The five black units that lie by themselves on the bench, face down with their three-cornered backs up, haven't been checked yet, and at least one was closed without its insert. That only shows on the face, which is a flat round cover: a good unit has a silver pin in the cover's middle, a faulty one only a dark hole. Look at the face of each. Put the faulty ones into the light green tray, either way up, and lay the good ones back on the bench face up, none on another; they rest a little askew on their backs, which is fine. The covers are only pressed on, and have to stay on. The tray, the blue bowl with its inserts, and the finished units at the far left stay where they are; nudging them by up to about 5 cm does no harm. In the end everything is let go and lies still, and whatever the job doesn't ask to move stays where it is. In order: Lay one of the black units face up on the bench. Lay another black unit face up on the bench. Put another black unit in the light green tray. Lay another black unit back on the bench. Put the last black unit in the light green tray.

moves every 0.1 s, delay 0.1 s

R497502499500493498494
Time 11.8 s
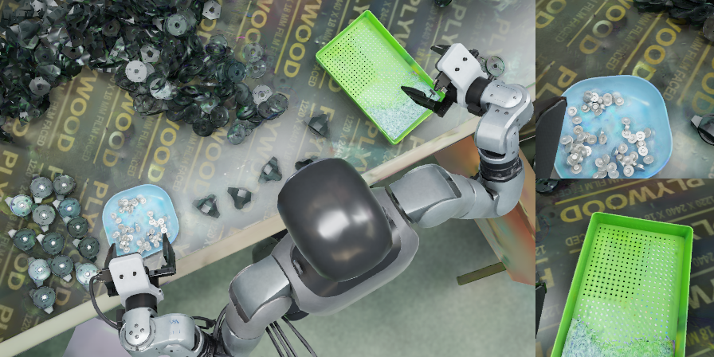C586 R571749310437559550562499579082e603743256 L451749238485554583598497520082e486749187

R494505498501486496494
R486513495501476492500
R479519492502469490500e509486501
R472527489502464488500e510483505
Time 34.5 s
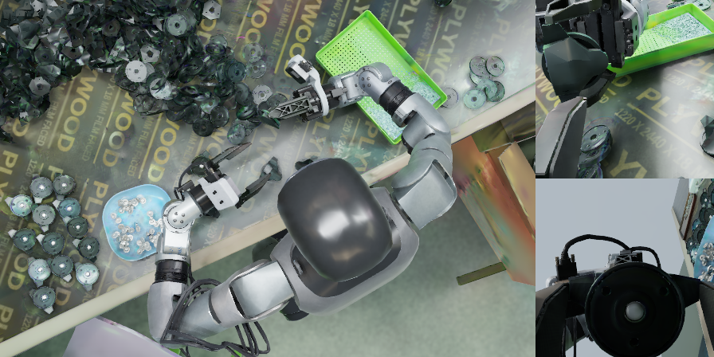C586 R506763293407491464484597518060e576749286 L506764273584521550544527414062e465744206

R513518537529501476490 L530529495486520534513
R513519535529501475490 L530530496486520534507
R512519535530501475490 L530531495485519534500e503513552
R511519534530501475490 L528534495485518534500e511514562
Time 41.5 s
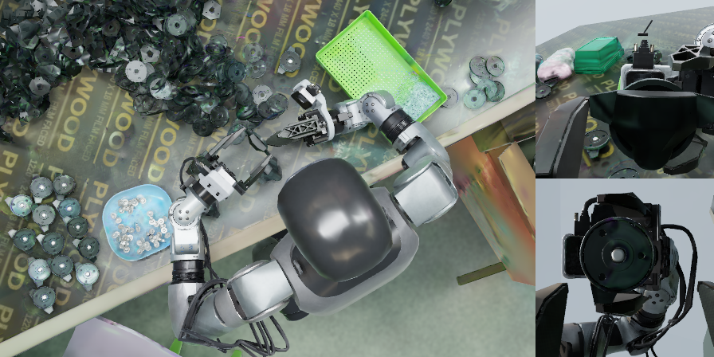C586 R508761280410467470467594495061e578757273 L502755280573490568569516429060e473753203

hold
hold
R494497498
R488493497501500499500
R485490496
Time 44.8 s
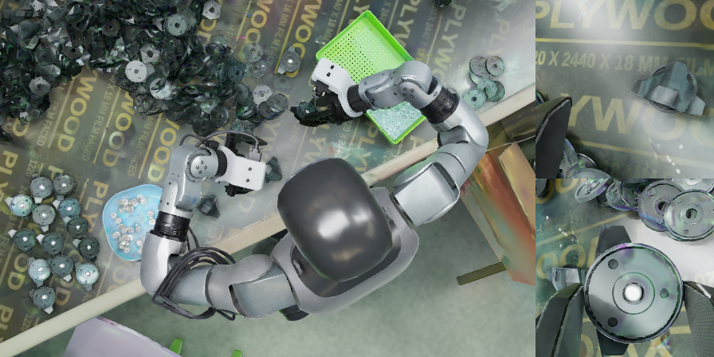C586 R526778296433574499541539583045e590745281 L505778271561579498471519406077e463744227

R513524511527501477490e497497506 L504528497493518529500e506492539
R510523508521501481490e498497505 L501525496494514523500
R507521506517501486490 L501522496495510518500
R503514503509501492490 L496513500498504511500
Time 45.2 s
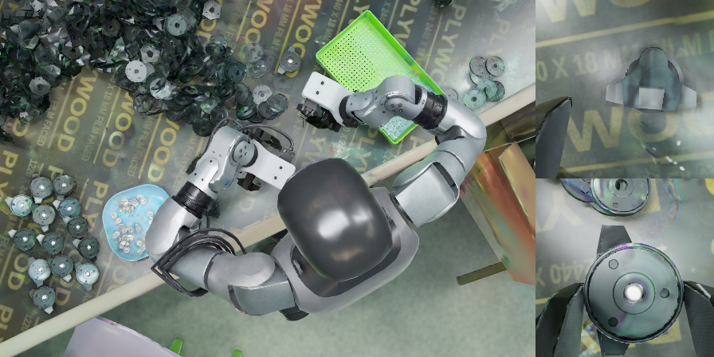C586 R529785298452586519545506589045e589745282 L507787270535592481450502414077e465742237

R504507505506502496490 L496505503500501506500e500494508
R504502506503502498490 L496501504501500503500e498493505
R503501506 L497500504
R503501506 L499500503
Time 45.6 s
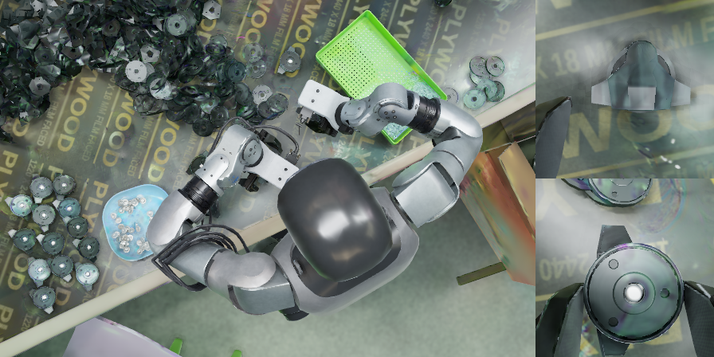C586 R529787298454586522545501589045e588746282 L507789269530593480447498415077e465742240

R503501506 L498498505
R503501505 L499498504
R502501503 L500498503
R502500502
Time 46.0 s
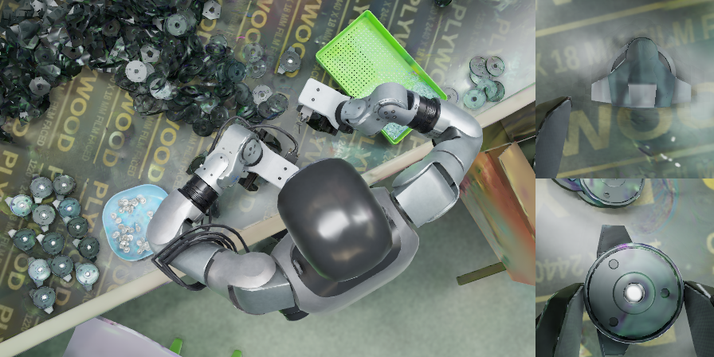C586 R530787299455586524546500589045e588746282 L506788270529594480448498414077e465742240

hold
hold
hold
hold
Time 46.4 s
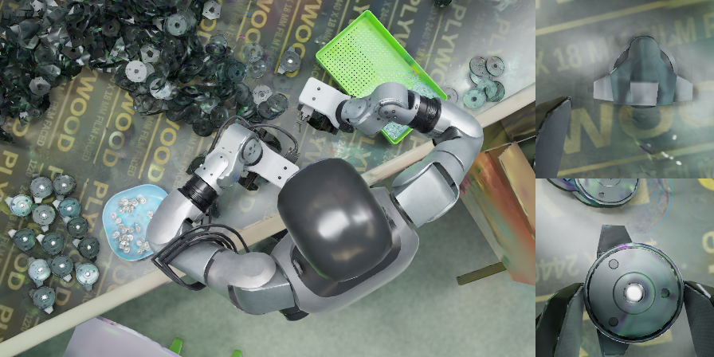C586 R530787300455586524547499588045e589746282 L506788270529594481448498414077e466742240

R502509498 L500507501
R503517497 L500514501
R503522498 L500520501500499501500
R501522498 L499522500e501500503
R498517500 L499518499e500497504
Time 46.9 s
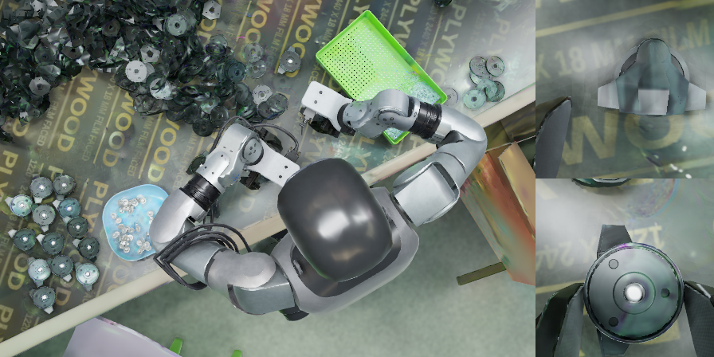C586 R532794299456586524547500588045e590746280 L507793271530594482450499414077e466743241

R496512501 L499515496
R495507500 L501510495
R495504500 L500507496
R496502500500499500517 L500505497
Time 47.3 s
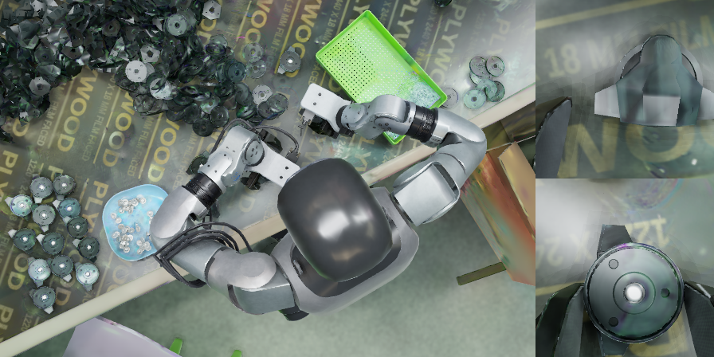C586 R531797299456586524548499588045e590747279 L507796271529594482450499414077e467742242

R497501500500499500517 L500504497
R497500499500499501511 L499503498500501500473
R497500498 L500503498500501500473e498495503
R496487498 L499503498500501500484e498494503
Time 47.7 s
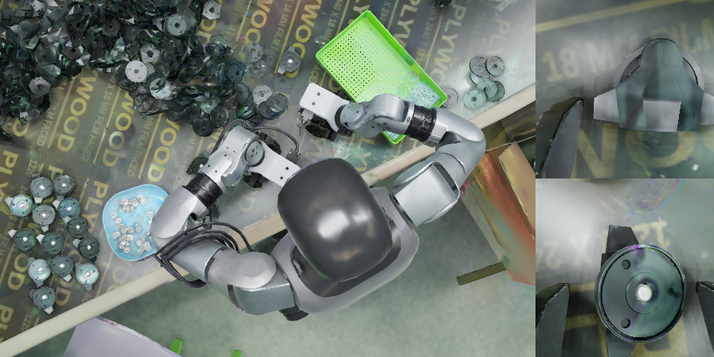C586 R531797299455586524547500588060e589747280 L508797271530594482449500414060e467742242

R497475497 L499503497499500501490
R493458492494499505500 L498502496498499501491
R490449488488499510500 L498502497498499501491
R487454483479498518500 L498489498
